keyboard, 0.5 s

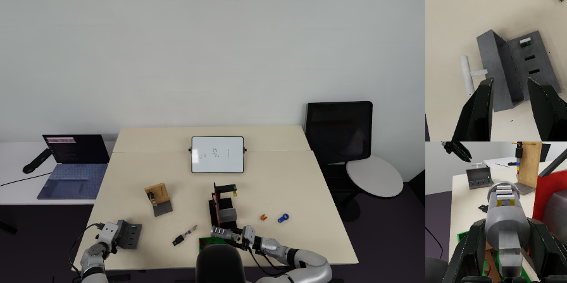R 43 891 287, -96 7 28, 28 3 96, 36. L -414 897 288, 0 76 66, 93 24 -28, 30. Camera 1009, -1 75 67, 100 2 0

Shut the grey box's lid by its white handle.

R> x36 L> a23 f5 w2 i1 q8
